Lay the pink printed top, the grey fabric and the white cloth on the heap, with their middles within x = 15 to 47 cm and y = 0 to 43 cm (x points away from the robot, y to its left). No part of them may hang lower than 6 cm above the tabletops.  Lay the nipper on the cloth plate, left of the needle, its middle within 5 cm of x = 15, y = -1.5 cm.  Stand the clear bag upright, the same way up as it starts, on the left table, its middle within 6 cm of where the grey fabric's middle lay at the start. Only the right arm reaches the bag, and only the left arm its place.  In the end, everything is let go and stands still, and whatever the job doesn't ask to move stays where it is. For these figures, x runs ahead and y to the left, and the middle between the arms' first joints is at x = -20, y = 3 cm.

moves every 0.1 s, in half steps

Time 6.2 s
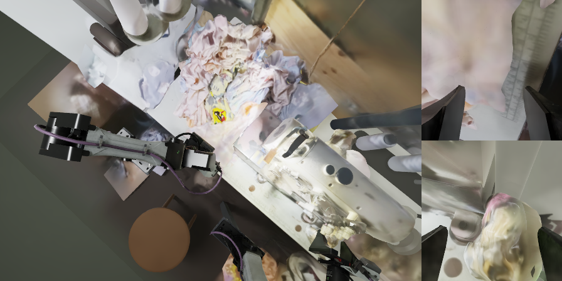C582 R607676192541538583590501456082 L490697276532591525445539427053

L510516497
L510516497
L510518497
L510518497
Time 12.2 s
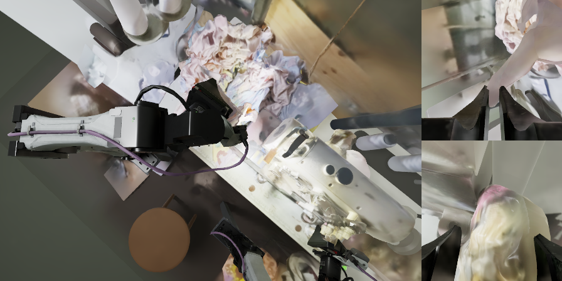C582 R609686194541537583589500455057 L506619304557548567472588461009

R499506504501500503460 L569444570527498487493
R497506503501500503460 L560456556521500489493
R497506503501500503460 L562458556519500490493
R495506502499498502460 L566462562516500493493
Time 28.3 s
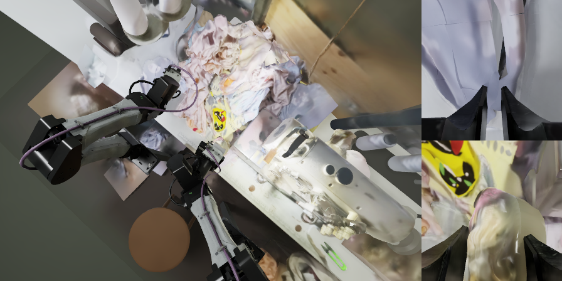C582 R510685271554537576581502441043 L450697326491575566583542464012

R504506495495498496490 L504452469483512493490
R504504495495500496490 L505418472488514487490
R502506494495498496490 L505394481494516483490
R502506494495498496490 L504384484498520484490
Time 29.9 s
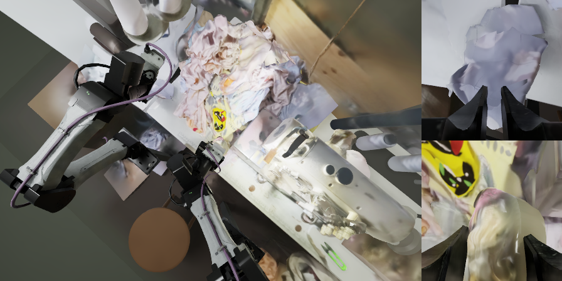C582 R510685272554537576581502441043 L449662321516576563583525449012

R502506494495498496490 L506490500
R502506494495498496490
R504506495495500496490
R504506495495500496490
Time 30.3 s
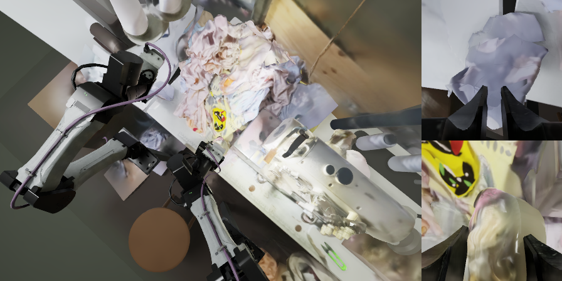C582 R510685272554537576581502441043 L450661321517576563582524448012

R504506495495500496490
R504506495495498496534 L506470500502504494490
R504506495495498496534 L514442501504508489490
R502506494494498498529 L520416504504510484490
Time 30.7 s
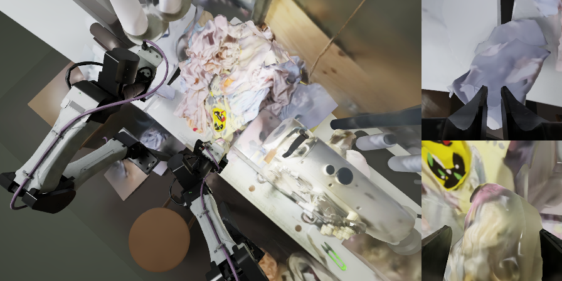C582 R511688269556539573581493442075 L451655321521573565582523447012

R496490505504500506500 L514438501503508488490
R489480513511500511500 L516446498498510488490
R488478515513500511500 L517450496495512490490
R486478514513500511500 L520430497497514486490
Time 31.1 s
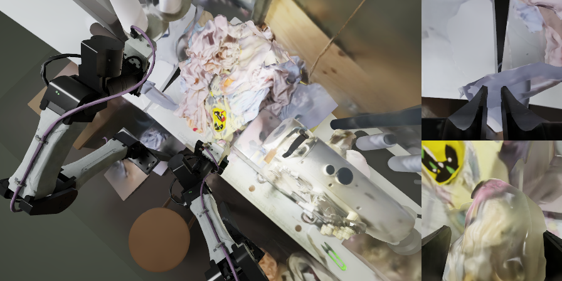C582 R512689269556540573581491442075 L453642321530569566581518445012

R488478515513500511500 L519446501500512489490
R486448509513500510500 L531434504500516485490
R484418502512500509500 L544420509498520482490
R484396498510502508505 L562392522506520474490
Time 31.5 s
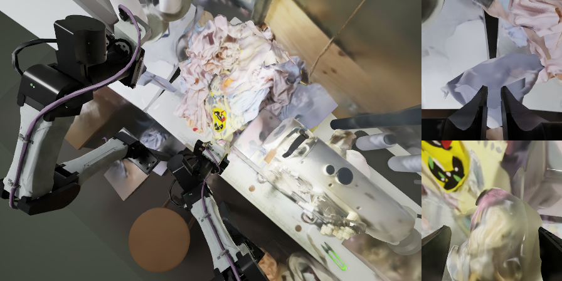C582 R511682269554539575582496442076 L458628323541564566578513439012

R484390492505502504505 L576388532509520471490
R505420472497508501505 L576416532508516475490
R525450452489514500500 L573434533507512477490
R541470439486520499500 L574440531507510477490
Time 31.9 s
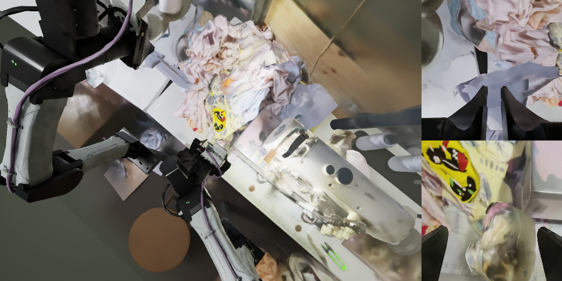C582 R510670267554540574580501440081 L467614328551556565574508434012

R534478451488516497500 L557452529508504480490
R541482445488520502500 L563446536511504478490
R550484438490524505500 L568442540511504477490
R560482429488528508500 L579430550515504474490
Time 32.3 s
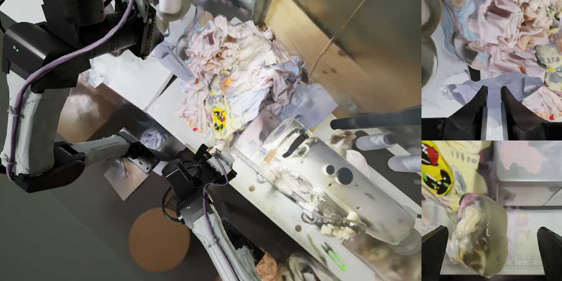C582 R514668260559545567575500434081 L475608332557551564573506431012

R546484443491522507500 L564444545513502477490
R552488439491524507500 L566446545514502475490
R558494435488528508500 L572442548515502474490
R567496423486530509500 L583434556517504472490
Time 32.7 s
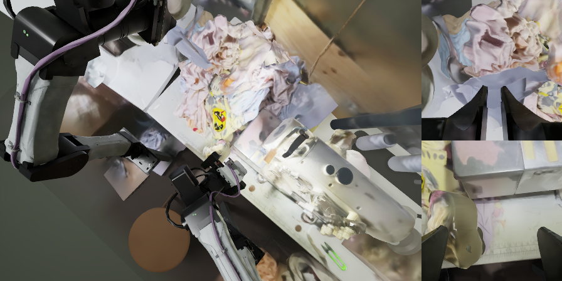C582 R520667253563550560569501427081 L482603336561545565572504430012

R555496436486524508500 L570444547514502475490
R554502435487526506500 L571450549514502475490
R556510430485528505500 L576452552514502475490
R565514422483532504500 L590450561517502474490
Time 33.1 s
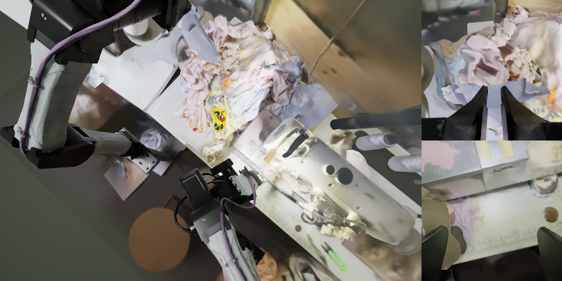C582 R528666245567556549557503418081 L492598343566537565570502428012

R555512431487526501500 L574458553515500478490
R556514430485526500493 L573466555513498479490
R558518424485528500493 L574468557512496481490
R565520416484532502495 L586466566514496480490
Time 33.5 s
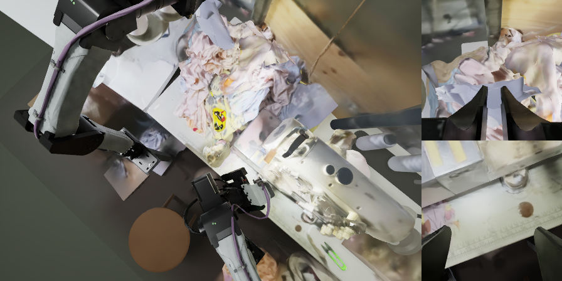C582 R535667237571560538546503411075 L503596349569531565568501427012

R552514428485524500500 L568476557511494483490
R552514428484524502495 L568486557511494483490
R555518425482526502495 L569488559514494482490
R564522413481532503500 L581486566514494480490
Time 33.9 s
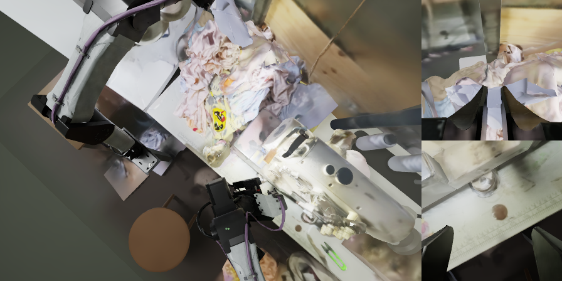C582 R543669229573563527533502406071 L512598356570528565568502427012

R548516428482524502500 L568486557514494482490
R548516427482522502495 L556508548508494486490
R552518422481524503495 L547528540504494491490
R561522410481528505500 L547548538500494494490
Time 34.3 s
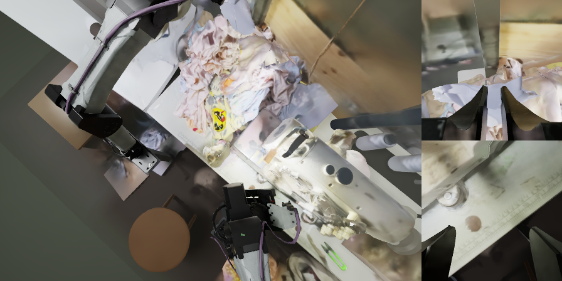C582 R551671220574566514518502402067 L518600361571525566568502427012

R561518410485526505500 L540582531493494502490
R557520415489522506500 L528606522487494506490
R557520421493520506500 L517610511486494509490
R538516446493510506500 L512572509490494503490
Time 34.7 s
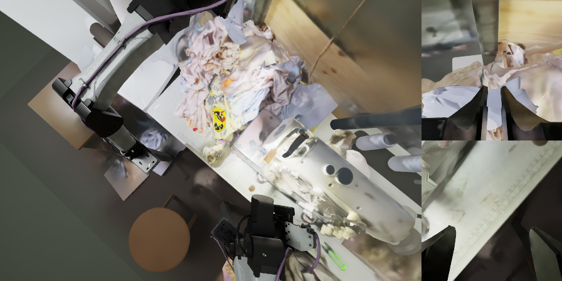C582 R562673207573569500498502400067 L521615363568534564568502427012

R538516453495506507494 L500562496492494503490
R542516452497508507494 L492558488493494502490
R542516452500510506500 L489556485495494502490
R545514456502506507500 L485544479496494500490
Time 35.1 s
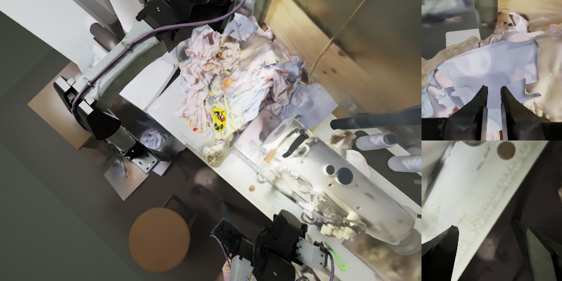C582 R569675197571570493486505401062 L519628360566544561568501427011

R551516458503504508500 L482534476498494499490
R546516466503502508500 L483530478499494497490
R548512472506500507500 L478542479496494500490
R555510474510500506500 L476554478494492504490
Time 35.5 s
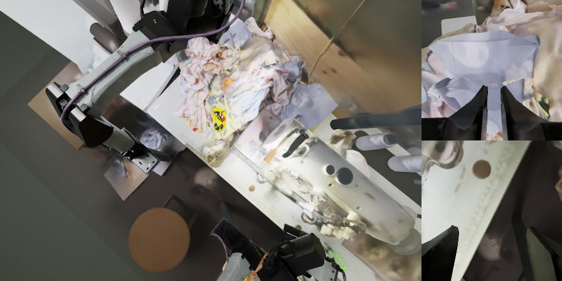C582 R576677188567573487474507404062 L515633355565546560567501426011

R555510474509502504500 L478554479494492504490
R562514475507502503494 L485542488495492502490
R567516477507502503494 L491526501497492501490
R578516466508510501500 L496514509501490498490
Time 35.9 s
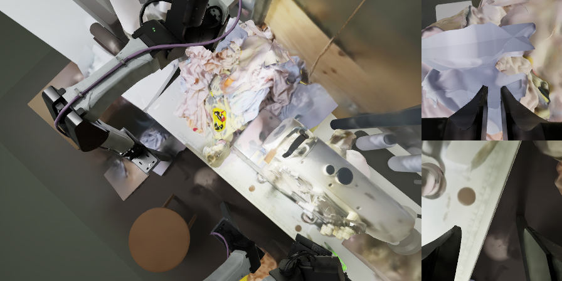C582 R583679181562577483463509408056 L513638352565549558567501426011

R562508479505506498500 L496512509501490498490
R570500480499506491500 L496512509501492498490
R580492476492512486500 L497512507501492498490
R590492462489518485500 L495510507501492498490
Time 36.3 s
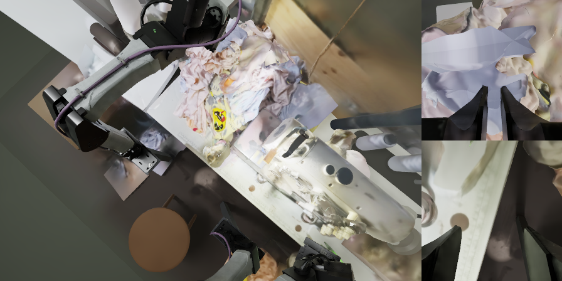C582 R591684177558579479457507410056 L514638353565548559568500426011

R600490453483526483500 L496508505500494500490
R603484446480530479500 L494508504
R603476446480530475500 L495508502
R582474455485526477500 L496508500
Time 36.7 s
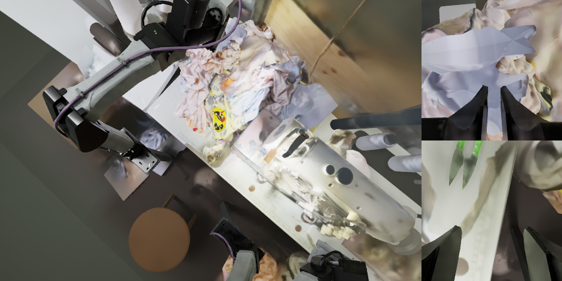C582 R602686172557576467449501414056 L513638353563547561569500428011

R570476459487524480500 L496506499
R564478463488524482500 L498506499
R561484466489524485500 L499504497
R554484467491522486500 L499504497
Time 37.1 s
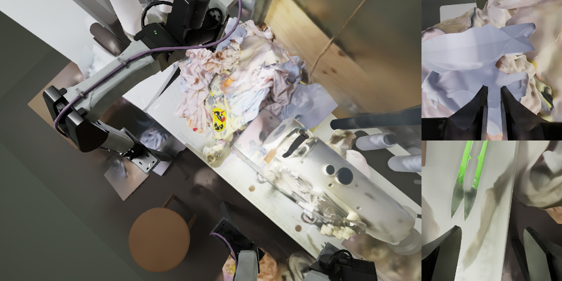C582 R609686168557572460443499418056 L513638353563547561570500428011

R547484469491520486500 L499504497
R541484471492518486500 L499504497
R539484472492516488500 L499504497
R538486474492516488500 L499504497
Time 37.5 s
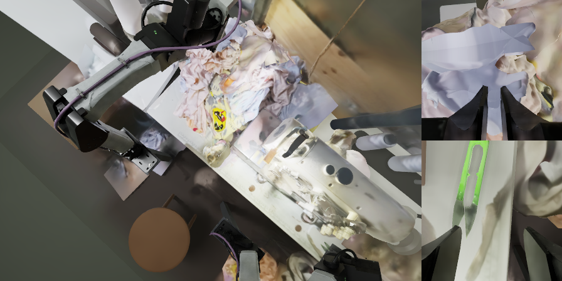C582 R612686166556570455439498421056 L513638353563547561570500428011

R538486474491516490500 L499504497
R535488477493516491500 L499504497
R530486479495514491500 L499504497
R524486482495512491500
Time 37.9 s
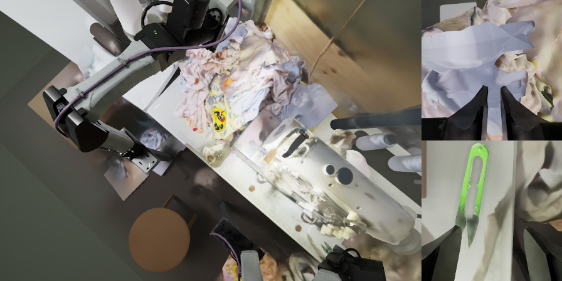C582 R614686165555568452437497423056 L513639353563548561570500428011

R520486482497510492500
R519488484497508492500
R519490484497508492500
R518490486497508492500
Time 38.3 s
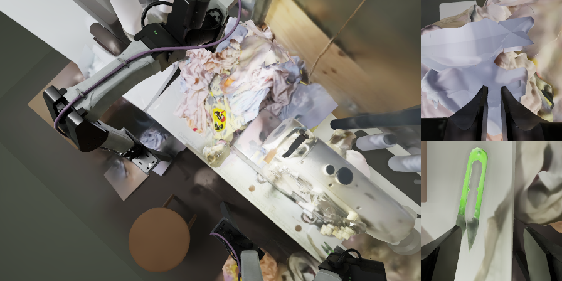C582 R615686165556567451436498423056 L513639353563548561570500428011

R515490489496508494500
R510492491498506495500
R504496495
hold
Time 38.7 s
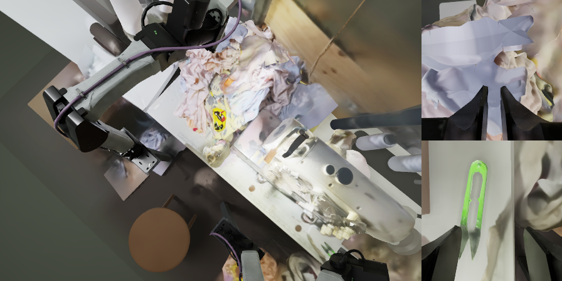C582 R617685163556565449433499425056 L513639353563548561570500428011

hold
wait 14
R502508501
R506512502
R509516504
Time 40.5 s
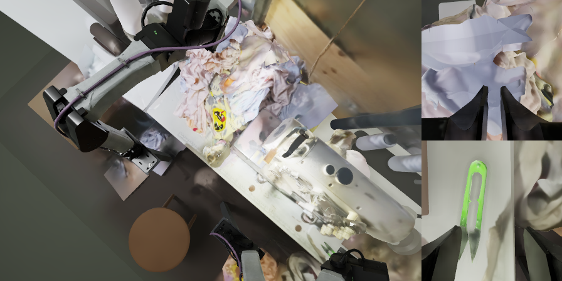C582 R617686163555565448433498426056 L513639353563548561569500428011

R513514505500498500500
R515512506
R517510507
R517510507
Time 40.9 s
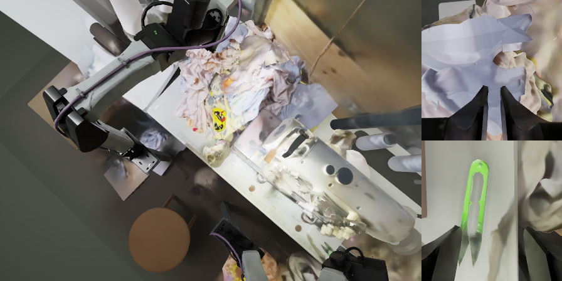C582 R618688163555566448433497426056 L513639353563548561569500428011

R519510507501496496500
R515506506
R516506508
R515510510
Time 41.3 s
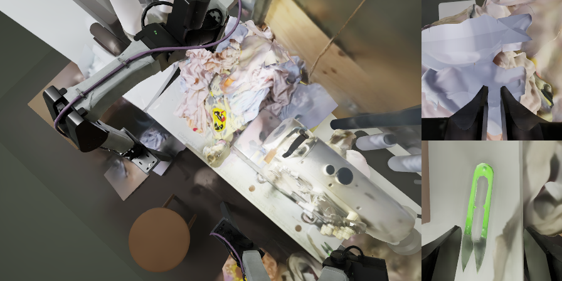C582 R620690163555565448433498426056 L513639353563548561569500428011

R515514510
R515514510
R517512511501494498500
R520510510
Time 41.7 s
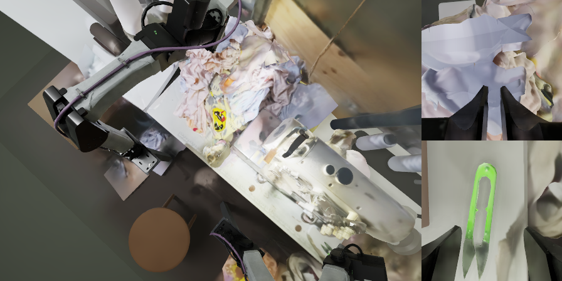C582 R621692164555566448433498426056 L513639353563548561569500428011

R519510512
R519512512
R517506511
R515506510501494498500
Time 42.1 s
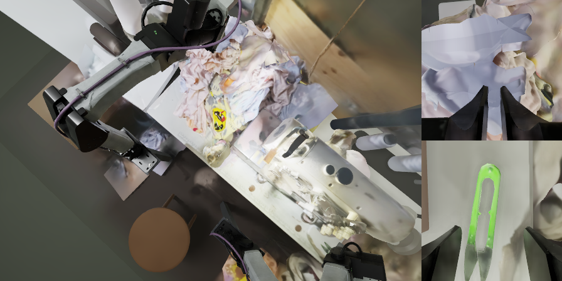C582 R623695164555566448433497426056 L513639353563548561569500428011

R513508511501494496500
R511512511
R508518512
R505524510
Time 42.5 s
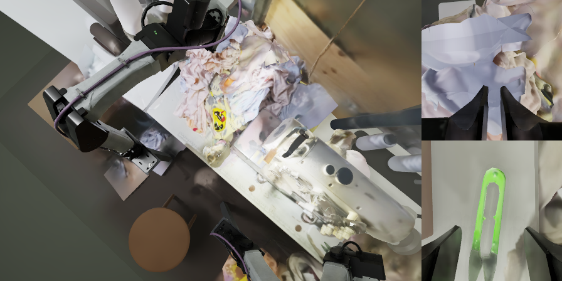C582 R624696164556565449433499426056 L513639353563548561569500428011

R500526511
R500524511
R502522512
R503522510
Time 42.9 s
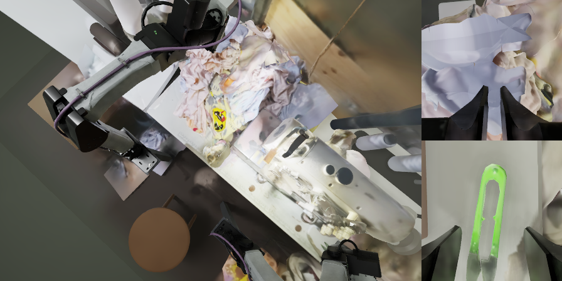C582 R624699164556565449433499426056 L513639353563548561569500428011

R503518510
R500518511
R500522511
R496528509501494503500
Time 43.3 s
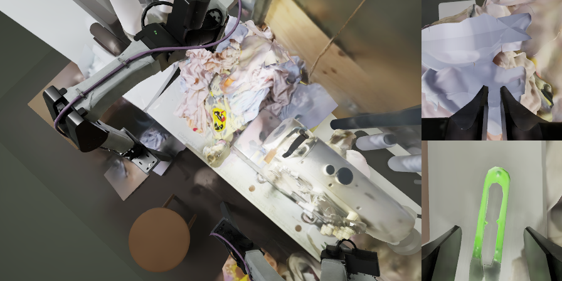C582 R625700164558563448433500426056 L513639353563548561569500428011

R494534510500494504500
R500500500500500500500
R500500500500500500500
R497502501
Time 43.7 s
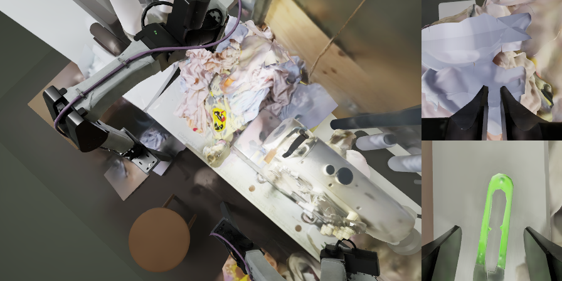C582 R626700163559562448433501426056 L513639353563548561569500428011

R498502506
R498502506
R498502506
R498502506501498503486
R498502506501498503486
R497502503501498503460
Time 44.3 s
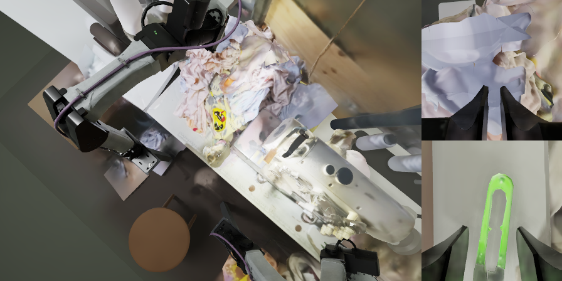C582 R626700163559562448433501426037 L513639353563548561569500428011

R497502503501498503460
R497502503501500503470
R497502503501498503484
R497502501499500502484
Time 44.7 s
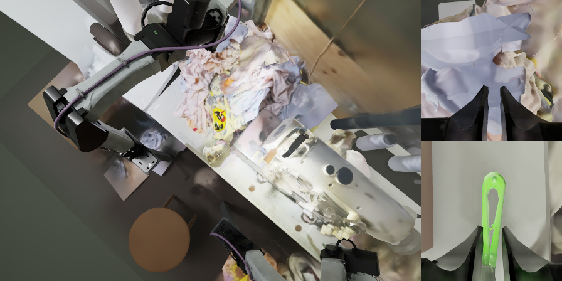C582 R626700163559562448433501426017 L513639353563548561569500428011

R497502501499500502484
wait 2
R497488501
R497476501
R488450497
R479426494
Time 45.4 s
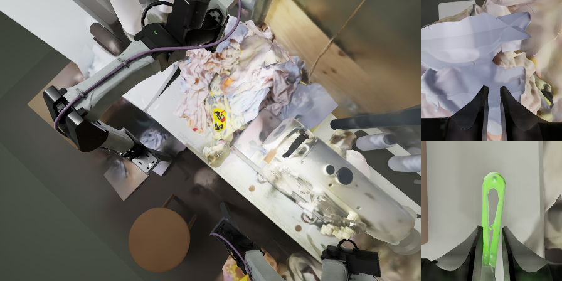C582 R625699163557564448433499426017 L513639353563548561569500428010

R464400492
R452384492502500490490
R465414495501498492490
R479454498
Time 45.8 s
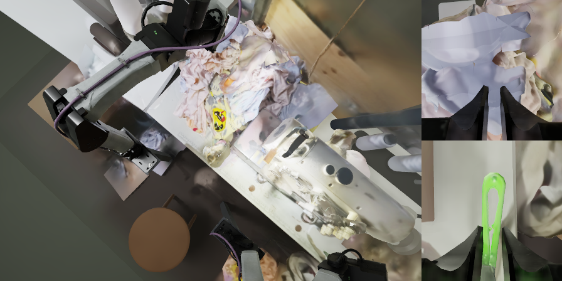C582 R618684163559562448433501426017 L513639353563548561569500428010

R492490499
R500496500
R506490500
R509488499
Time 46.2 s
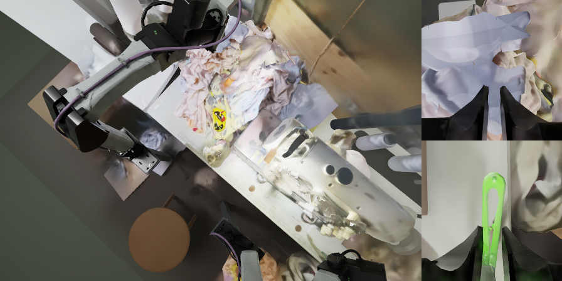C582 R616684163557563448433499426017 L513639353563548561569500428010

R511488500
R509488499
R510488497
R510488497
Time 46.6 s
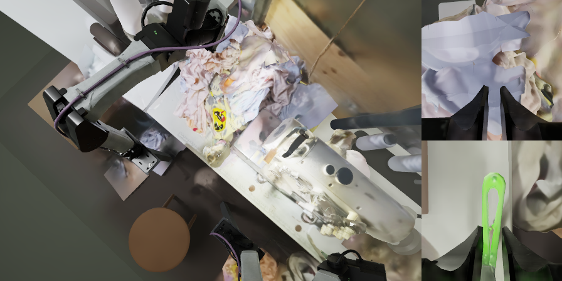C582 R616684163557564448433500425017 L513639353563548561569500428010

R510488497
R509488499
R509488499
R506490500
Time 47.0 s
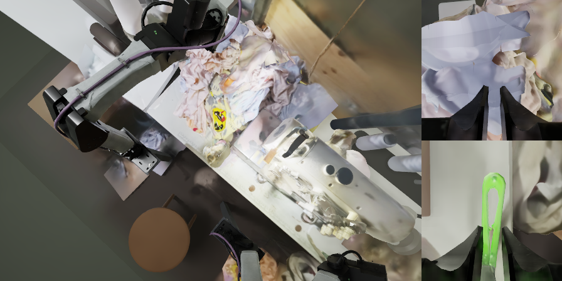C582 R617683163558563449434500425017 L513639353563548561569500428010

R504494500
hold
hold
hold
